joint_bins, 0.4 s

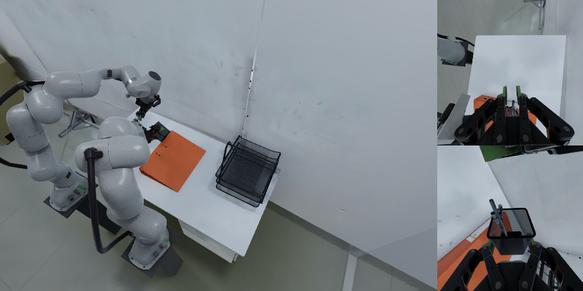R joints 5 6 36 -139 -100 141 64, 495 3 179, 81 -8 -59, 51 -41 76, 77. L joints -28 18 4 -100 14 95 -124, 512 145 233, -24 40 -89, 97 16 -19, 27. Camera -92 -736 1238, 52 28 -81, 48 -88 0

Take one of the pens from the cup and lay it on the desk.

138 137 133 123 113 94 168 109 124 139 125 142 126 124 123 78
